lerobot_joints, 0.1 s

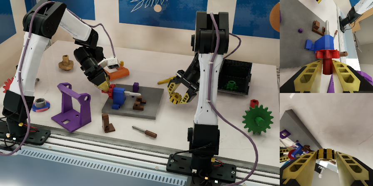R joints 8 116 80 -65 -30 24, 309 -168 48, -24 47 -85, -35 -86 -38, 43. L joints -17 123 80 -73 55 65, 257 84 70, -46 -72 -52, -71 -5 70, 20. Camera -816 -344 756, 82 23 -52, 27 -96 0
{"right_j1.pos": 8.5, "right_j2.pos": 115.9, "right_j3.pos": 80.3, "right_j4.pos": -64.7, "right_j5.pos": -30.1, "right_j6.pos": 23.9, "right_grip.pos": 47, "left_j1.pos": -16.6, "left_j2.pos": 122.6, "left_j3.pos": 80.1, "left_j4.pos": -72.5, "left_j5.pos": 55.3, "left_j6.pos": 64.8, "left_grip.pos": 21}

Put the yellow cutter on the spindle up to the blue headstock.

{"right_j1.pos": 9.2, "right_j2.pos": 112.6, "right_j3.pos": 77.1, "right_j4.pos": -60.0, "right_j5.pos": -35.8, "right_j6.pos": 11.2, "right_grip.pos": 0, "left_j1.pos": -16.6, "left_j2.pos": 122.6, "left_j3.pos": 80.1, "left_j4.pos": -72.5, "left_j5.pos": 55.3, "left_j6.pos": 64.8, "left_grip.pos": 0}
